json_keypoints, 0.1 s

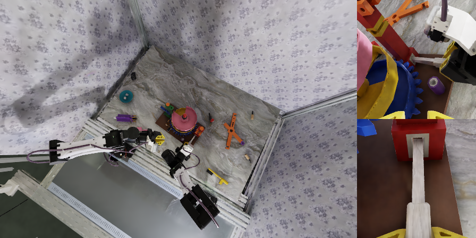R 233 -83 24, 87 -9 -49, -12 -99 -4, 13. L 178 62 183, 44 -80 -40, -87 -26 -43, 12. Camera 168 -44 942, 20 11 -97, 50 -87 0
{"right": {"points": [129.3, -72.9, 83.1, 235.4, -66.8, 24.9, 231.3, -99.9, 23.5]}, "left": {"points": [125.6, 158.7, 231.1, 163.9, 57.9, 175.9, 192.0, 66.2, 189.8]}}

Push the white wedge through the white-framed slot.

{"right": {"points": [137.2, -74.4, 82.9, 242.6, -74.0, 24.6, 240.3, -93.9, 23.7]}, "left": {"points": [125.7, 158.6, 231.2, 164.0, 58.0, 175.9, 191.9, 66.2, 189.6]}}
